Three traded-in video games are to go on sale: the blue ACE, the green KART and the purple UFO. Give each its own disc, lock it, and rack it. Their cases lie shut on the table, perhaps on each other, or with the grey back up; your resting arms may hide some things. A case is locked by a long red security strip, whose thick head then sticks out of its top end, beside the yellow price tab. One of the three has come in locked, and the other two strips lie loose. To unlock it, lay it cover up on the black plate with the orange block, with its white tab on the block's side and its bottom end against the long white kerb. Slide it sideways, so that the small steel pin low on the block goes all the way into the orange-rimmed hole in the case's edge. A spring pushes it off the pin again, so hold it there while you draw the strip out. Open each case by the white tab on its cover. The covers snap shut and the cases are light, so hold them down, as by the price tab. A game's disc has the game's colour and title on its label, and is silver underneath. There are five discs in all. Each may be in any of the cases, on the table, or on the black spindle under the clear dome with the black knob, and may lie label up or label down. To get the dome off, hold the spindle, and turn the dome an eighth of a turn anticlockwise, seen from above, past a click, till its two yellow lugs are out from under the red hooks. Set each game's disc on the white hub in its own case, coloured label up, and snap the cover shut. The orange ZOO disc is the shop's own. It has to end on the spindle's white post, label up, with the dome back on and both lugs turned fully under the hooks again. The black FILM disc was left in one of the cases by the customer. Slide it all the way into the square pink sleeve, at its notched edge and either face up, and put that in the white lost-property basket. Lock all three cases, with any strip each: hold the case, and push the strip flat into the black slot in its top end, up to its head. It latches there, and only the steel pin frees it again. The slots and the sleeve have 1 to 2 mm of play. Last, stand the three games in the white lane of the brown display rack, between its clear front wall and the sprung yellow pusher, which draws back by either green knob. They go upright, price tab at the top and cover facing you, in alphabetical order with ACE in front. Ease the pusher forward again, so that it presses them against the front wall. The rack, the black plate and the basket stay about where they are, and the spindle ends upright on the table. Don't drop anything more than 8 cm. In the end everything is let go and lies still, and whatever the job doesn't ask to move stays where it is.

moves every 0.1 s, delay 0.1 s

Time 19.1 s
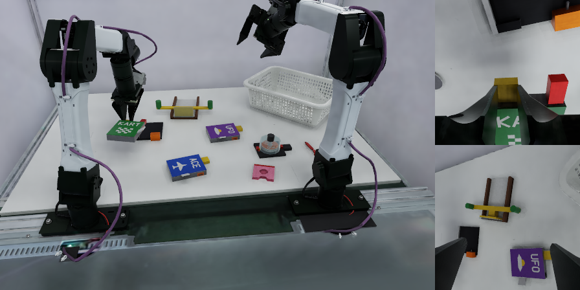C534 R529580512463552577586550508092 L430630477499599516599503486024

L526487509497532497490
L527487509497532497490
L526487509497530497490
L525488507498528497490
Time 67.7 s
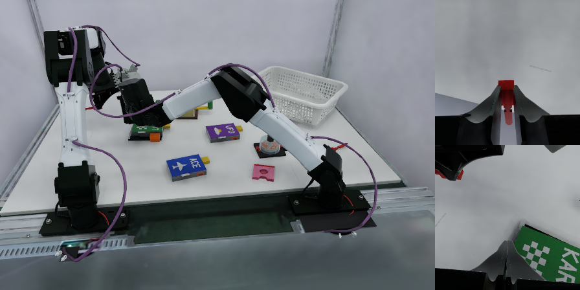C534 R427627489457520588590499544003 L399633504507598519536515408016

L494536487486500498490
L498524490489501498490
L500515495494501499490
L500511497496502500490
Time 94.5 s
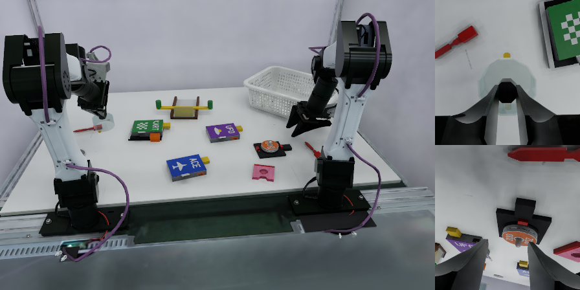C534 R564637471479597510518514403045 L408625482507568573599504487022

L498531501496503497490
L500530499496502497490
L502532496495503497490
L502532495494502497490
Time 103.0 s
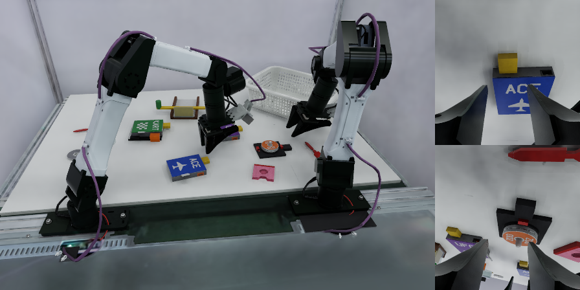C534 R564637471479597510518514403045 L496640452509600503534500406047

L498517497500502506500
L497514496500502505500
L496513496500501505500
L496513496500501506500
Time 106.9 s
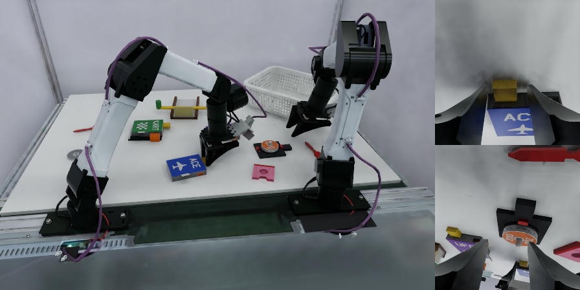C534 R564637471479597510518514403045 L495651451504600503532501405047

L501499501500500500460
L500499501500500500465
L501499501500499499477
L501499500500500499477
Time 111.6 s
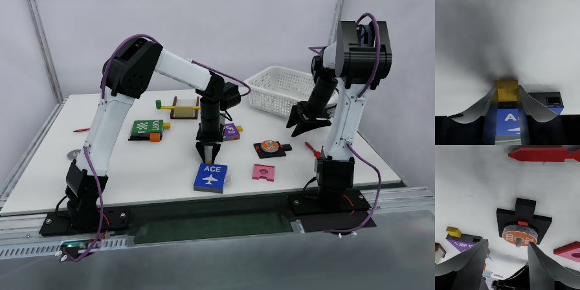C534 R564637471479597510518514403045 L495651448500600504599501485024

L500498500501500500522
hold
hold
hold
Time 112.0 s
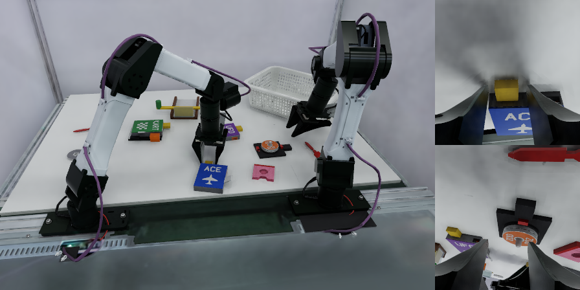C534 R564637471479597510518514403045 L495651448500600505599501485046

hold
R499489496501499500500 L496491498499500502500
R497478493502498501500 L493483495497500503500
R490460488504493501500 L491471493497502502500
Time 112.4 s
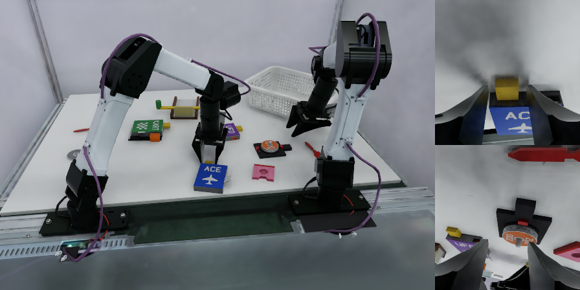C534 R564637470479597510518513403045 L495651448500600505599501485046

R484442485506489501500 L491460494498504499500
R474430486508484501500 L482453492499511495500
R467428486507479502500 L472451490500517493500
R464441483504478501500 L464460485499521492500
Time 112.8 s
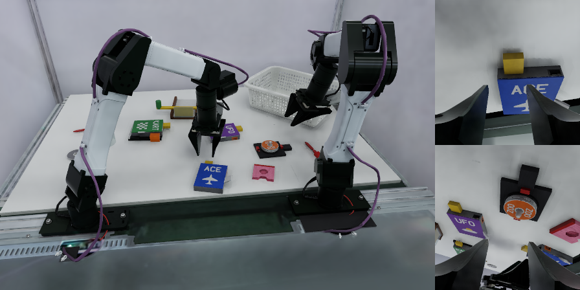C534 R559623468479597514527520406045 L492640447503600507598499482046

R465454481501479501500 L459471480498523494500
R471466482500482500500 L465484479497522496500
R470470483500482500500 L468489479497524495500
R467471486501480499500 L469490478497525494500
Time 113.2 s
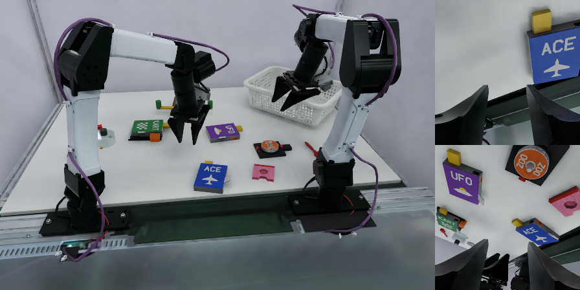C534 R548610465475596513546523414045 L480628444510599509594494466046

R470477488500482499500 L474492481497523494500
R468481488500481498500 L477491482499523492500
R467484488500480498500 L480492481499525492500
R474486490500483498500 L485497482498522493500
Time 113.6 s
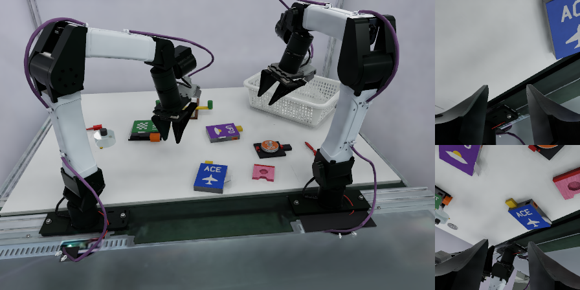C534 R536603461473596508562523425045 L470624440517598509586490450046

R470489490501481498500 L490496484499522492500
R469493490500480497500 L493497484499523492500
R474494492501484497500 L496500485498520493500
R470499492501482497500 L499499486500521492500
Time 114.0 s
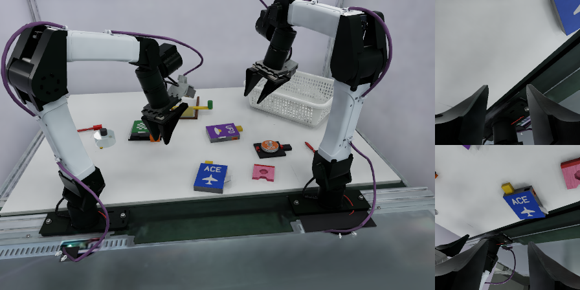C534 R526602458474596502576522438045 L464622436524597508576486436046

R470502491501481496500 L503499485500522491500
R474501494502484497500 L504501486500520492500
R471508494502483496500 L509500488501520491500
R471513493502483496500 L513500489501520491500
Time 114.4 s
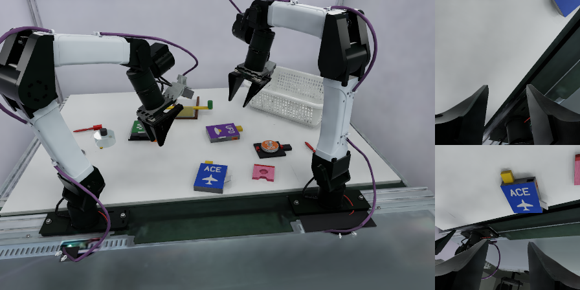C534 R515604455477597496586518453045 L463621433531595507564485425046

R471514496502483497500 L516501490501520490500
R470520497502484498500 L520501492502520490500
R471524499503485499500 L524501492503520489500
R470527500504486499500 L527501491503521489500
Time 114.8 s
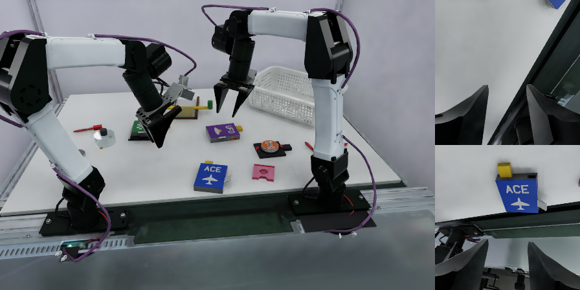C534 R507611451483598489593513467045 L464621431536593506552485416046

R477519502504489500500 L524501493502517491500
R480524502503491500500 L527502494502516490500
R483528503503493499500 L531503495503516490500
R482536501502492498500 L535503493504518489500
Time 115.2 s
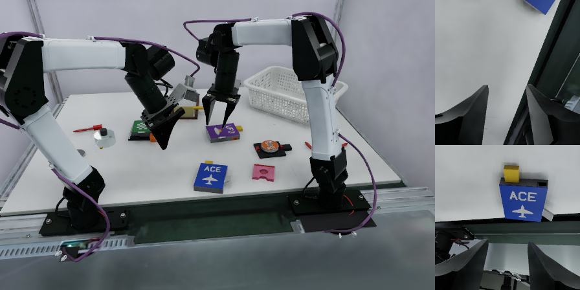C534 R500619449486598488597511477045 L468621430542591505540486410046

R488532501502494498500 L531501494503516490500
R490535497500494497500 L536502495504517489500
R492536497500495497500 L542503495505518488500
R493534498500496497500 L544504494504518489500
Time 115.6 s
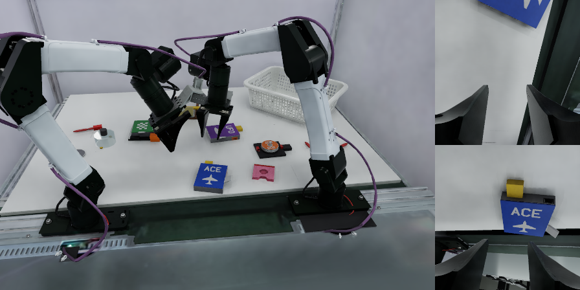C534 R496629448489598486598508482045 L475622428548588504529489405046

R496537497500496496500 L550506494505519488500
R498534497500497496500 L554509495505519489500
R499529499500497496500 L555511495505519489500
R500522499500498497500 L557514494504519489500
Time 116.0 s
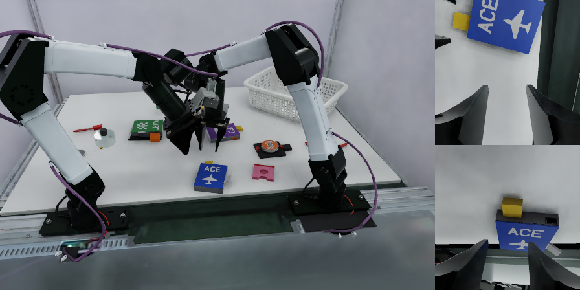C534 R495639447494598483599504484045 L486623427555584502514494401046

R501516499500498497500 L557516494504518489500
R503511498500498497500 L557518492504518490500
R502507499500498498500 L545514492503514492500
R503506499 L540516492502513493500
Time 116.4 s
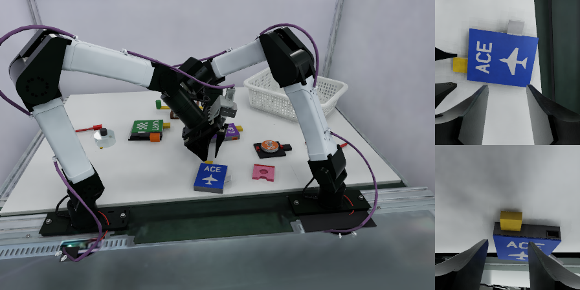C534 R495644446496598482599502485045 L499627426559581499500498400046

R503505499 L535516493501511494500
R503504499 L534520492500511495500
R503503499 L531520491500510496500
R503503499 L527515492500509496500
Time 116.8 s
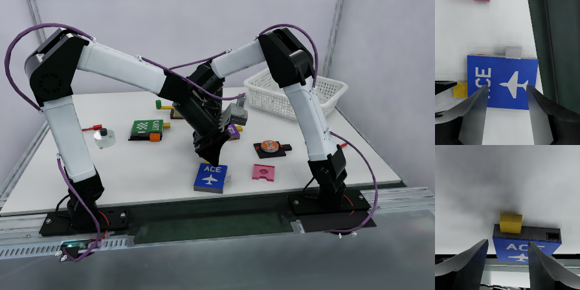C534 R495644446496598482599502485045 L506631425561579497494501400046

R503503499 L523513493500508496500
R502503499 L519514493499507497500
R501502499 L517515493499507497500
L516516492499506498500
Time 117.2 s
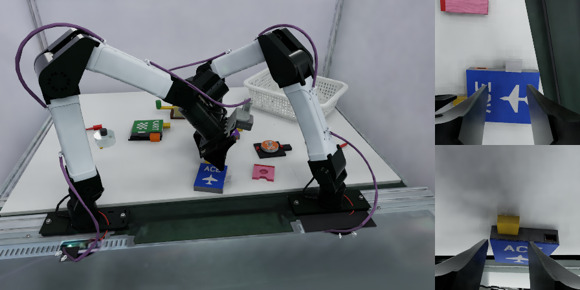C534 R496645446497598482599501486045 L510634424562578496491502400046

L515516492498506498500
L515516491498506499500
L513515492498506499500
L512513492498506499500
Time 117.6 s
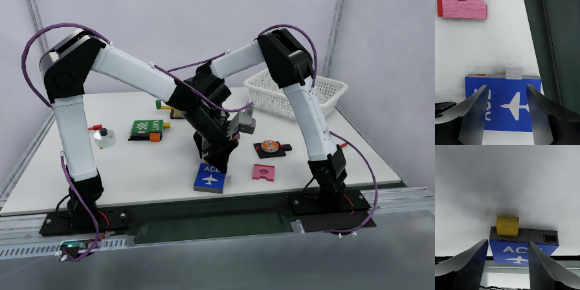C534 R496645446497598482599500487045 L511636424563578496490502400046

L511510493498505498500
L510509493498505498500
L509509492498505499500
L509509492498505499500
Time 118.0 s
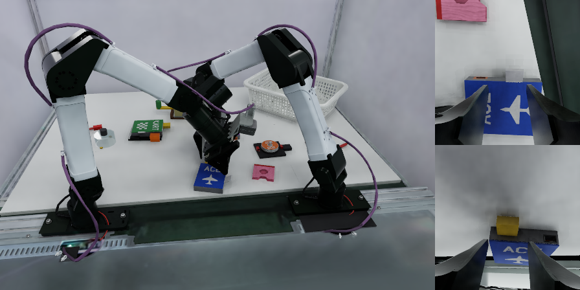C534 R496645446497598482599500487045 L512637424563578496490503401046

L509509492498505499500
L508508492498505499500
L506504494499504499500
L504500497499503498500
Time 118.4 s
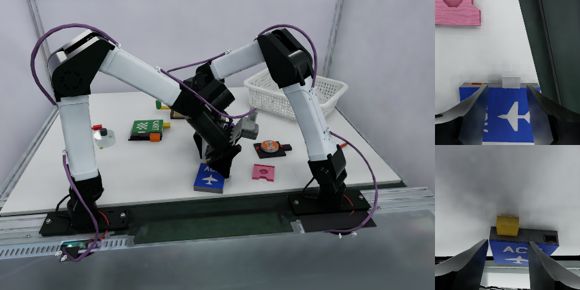C534 R496645446497598482599500487045 L513639423562578493488501401046

L502498498
hold
hold
hold
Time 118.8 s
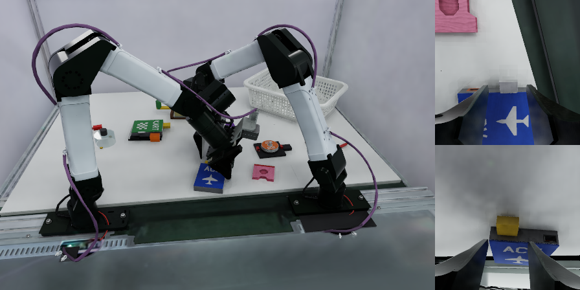C534 R496645446497598482599500487045 L514639422564577491485501401046

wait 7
R499504501 L500505501
R497509501 L500509501
R497512501500501501500 L501512501
R498512500 L502510502501500500500
R500513499 L503510502
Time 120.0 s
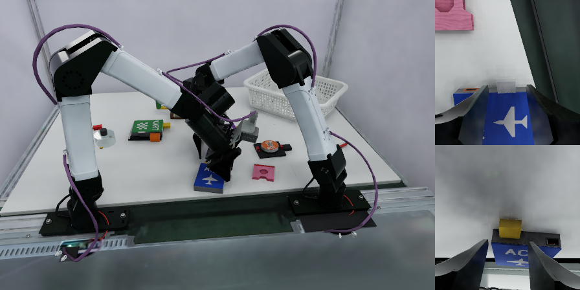C534 R495646447496598483599501487045 L514641421563577491485500401046

R501512498 L502509502
R502513497 L502510502
R502514497 L501511502
R502513497 L502509502
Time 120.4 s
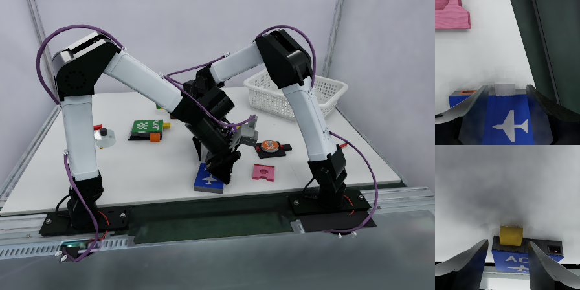C534 R495648447496599483599502487045 L513643421563577491485500401046

R501510498 L503506502
R502508498 L503503503
R502506497 L503502503
R502505497 L502502502
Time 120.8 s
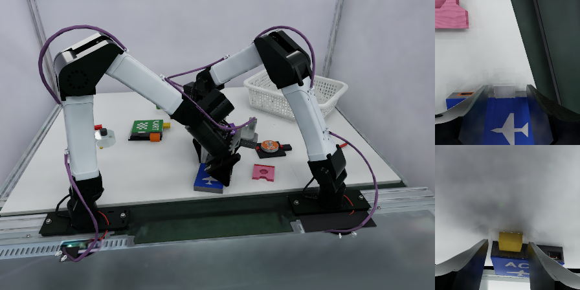C534 R495650447496599483599502487045 L513645421563577491485501401046

R502505497 L502503502
R502504498 L501502502
R501503498 L501502501
R501502499
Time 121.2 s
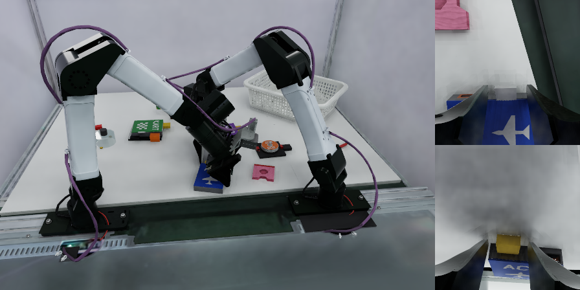C534 R495651446496598483599501487045 L514645421563577491485501401046

hold
hold
hold
hold
R500500500500500500460 L499500501500500501460
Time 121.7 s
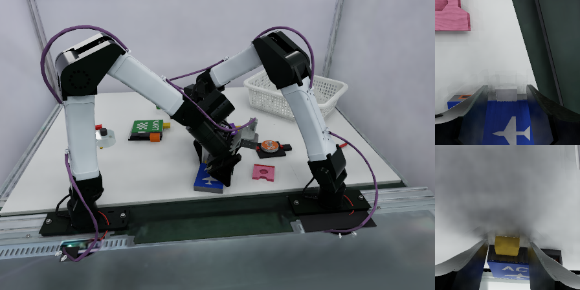C534 R495651446497598483599501487045 L514645421564577491485501401046

R500500500500500500460 L499500500500500501460
R499500500500500500467 L499500500500500501467
R499500500500500500477 L499500501500500501479
R499500500500500500477 L499500501500500501479
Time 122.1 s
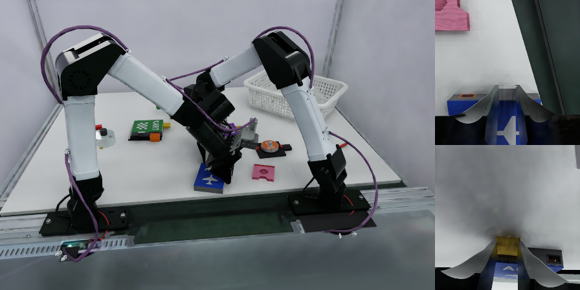C534 R495651446497598482599501486024 L514645421564577491485501401021

R500500500500500500477 L500500501500500501479
L498494499499500500505
L497488498498500499500
L495478498497500497500
L492469499497500496500
L489460499497501493500
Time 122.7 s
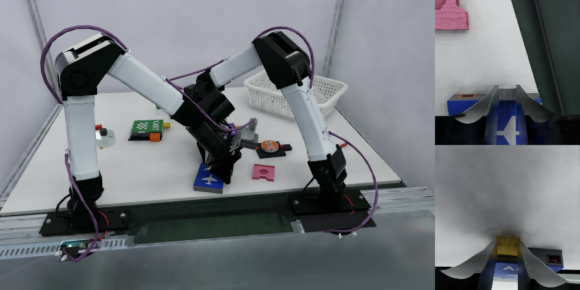C534 R495651446496598482599502486024 L513645421563577490484500401022

R502501502 L488453501498501491500
R503501502 L485452502498501490500
R503501502 L482457502498501490500
R503501501 L478462502498502491500
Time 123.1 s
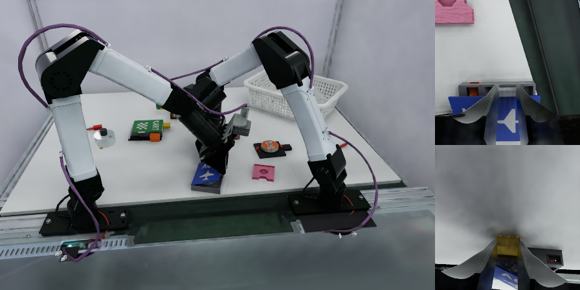C534 R494651445494598482599503486024 L510635421567573489484499401022

R503500501 L475466501499502491500
R503500501 L472470501499502491500
R503500501 L470474500500503491500
R502500501 L468479500500503491500
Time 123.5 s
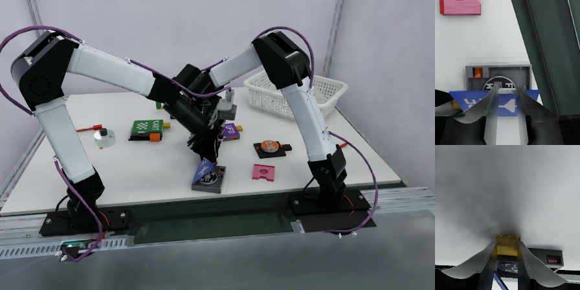C534 R494651446495598482599503485024 L503627423572568488485498401022

R502500500 L467483500500504491500
R502500500 L466488500500504491500
R502500499 L466491500501504491500
R502500499 L465496500501504492500
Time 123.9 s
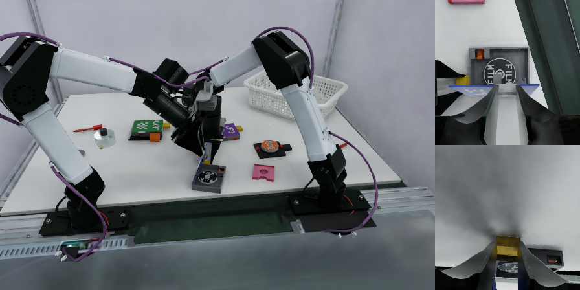C534 R494651446495598483599502485024 L494623425578562487485498401022

R502500498 L464501500501503492500
R502500498 L467505500501503493500
R502500498 L471508500501502494500
R501500498 L476509500501501496500
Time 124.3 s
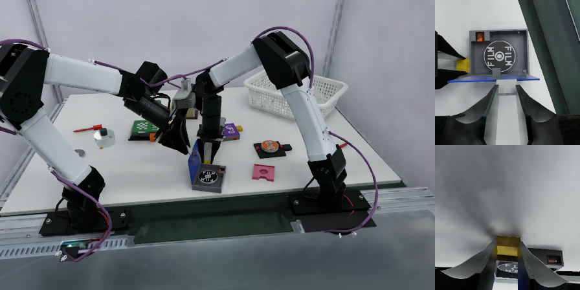C534 R494651446496598483599502486024 L484623427582555486484499401022

R501500498 L481508499
R501500498 L484510499
R501500498 L485510499501500500500
R501500498 L486511499
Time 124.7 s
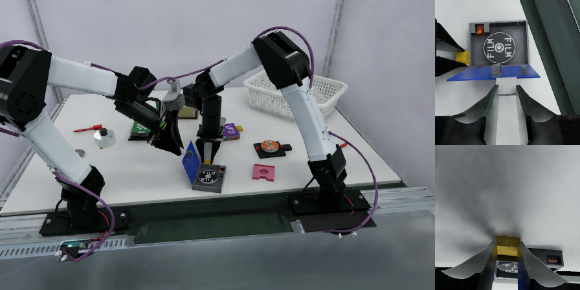C534 R494651446496598483599502486024 L480624427584552486483500401022

R501500498 L486512499500499500500
R501500498 L487513500
R501500498 L487513500
R501500498 L489513500499499501500
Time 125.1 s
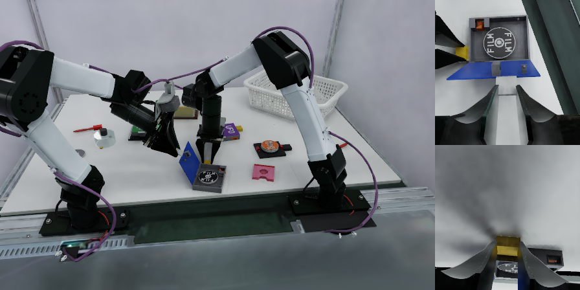C534 R494651446496599483599502486024 L478625428586550486484501401022

L491511499
L492511499
L493509499499499503500
L494509499499499503500
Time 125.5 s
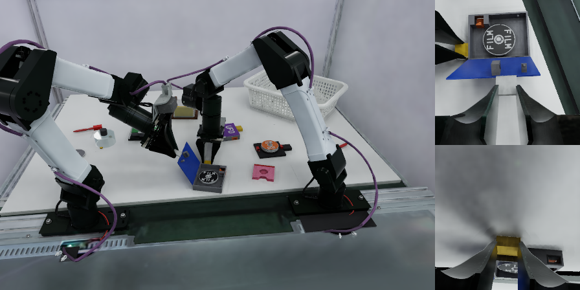C534 R494651446496599483599502486024 L477626428586549486484501401022

L494508499499499503500
L495508499499498503500
L495507499499498502500
L496507499
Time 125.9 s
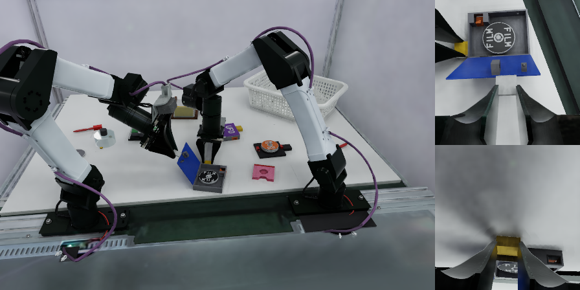C534 R494651446496598483599502487024 L476626428586549486484501401022

L497505499
L498503499
L499502499
hold
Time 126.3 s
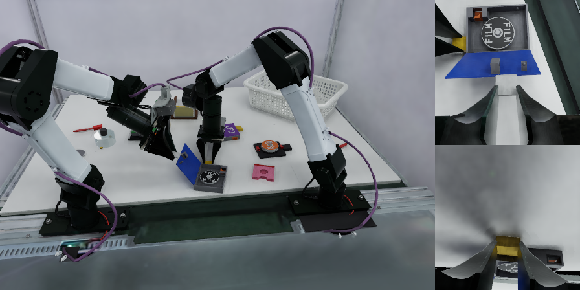C534 R495651446497598483599501488024 L476628428586550487484500401022

hold
hold
hold
hold
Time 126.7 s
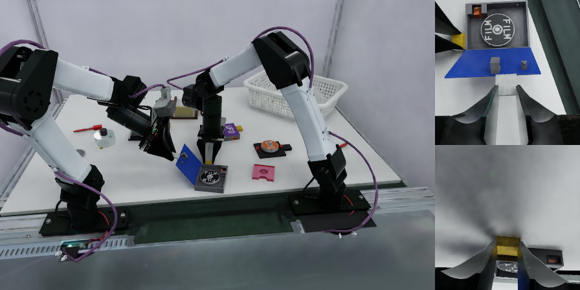C534 R495651446497598483599501488024 L475628428585551487485500401022

R498500501 L501498500
R498500501 L501498500
R498500501 L501498500
R498500500500501501523 L501497500500500499524
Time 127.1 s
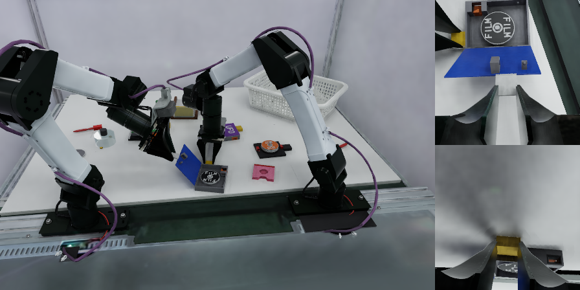C534 R495651446497598483599501488024 L475629428585551487485500401022

R498500501500501501523 L501497500500500499524
R498500501501501501521 L502496500500501499519
R497500503 L503495499
R497500504 L503494499500501497500
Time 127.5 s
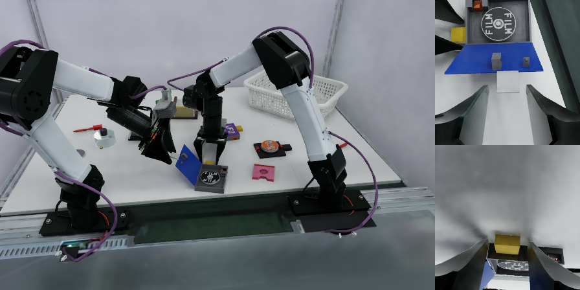C534 R495651445497598481599501487045 L474630428584553488486500401045

R497500505 L503495499
R497500505 L503495499
R499495503502500500500 L502490496498501498500
R500490502501500499500 L501484494496501499500
R501482502 L501474494496501499500
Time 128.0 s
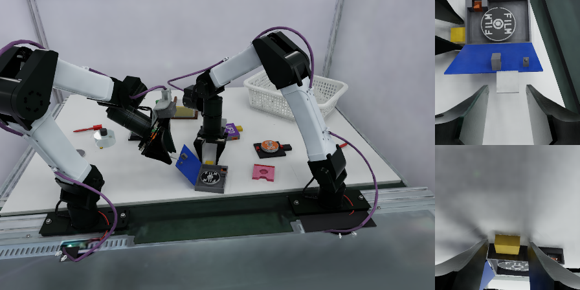C534 R495651445497598481599501487045 L474629428584553488486499401045

R500475502 L501466495498501498500
R496473505 L497464497498502499500
R491472509504500504500 L492465497498503500500
R489475509505500505500 L487470509498502503500
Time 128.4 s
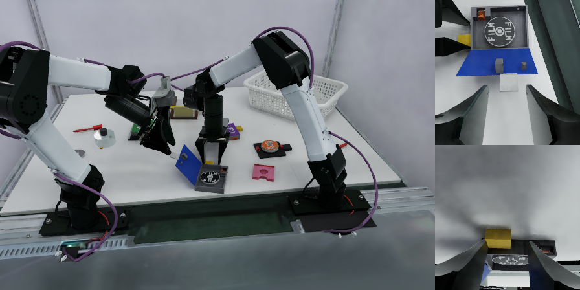C534 R497650444500598479599497487045 L474620429584553488486500401045

R491479508504500505500 L483475519498501505500
R491479507504500505500 L485484519498501505500
R491480508504500505500 L485490523498500506500
R491480508504500505500 L485494526499500508500
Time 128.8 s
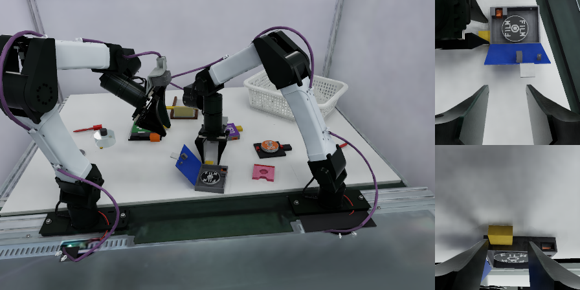C534 R497649444501598479599496487045 L471611437583555489487500401045

R491480508504500505500 L485495533499499509500
R491481507504500505500 L484499538500498510500
R494486505503500504500 L484502538499498511500
R497493502 L484504538499498511500
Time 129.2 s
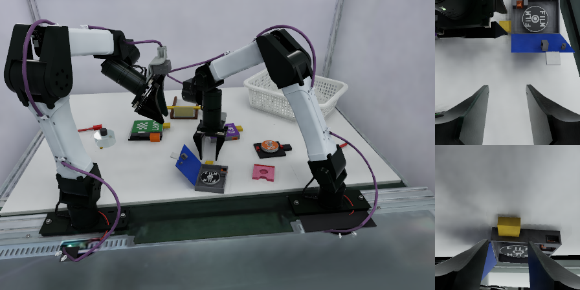C534 R495645446497598482599500486045 L468609449580559491490499401045

L484506540499497512500
R501503499 L484508540499497513500
R501503500 L485509538499497513500
R500503500 L485510539499497514500
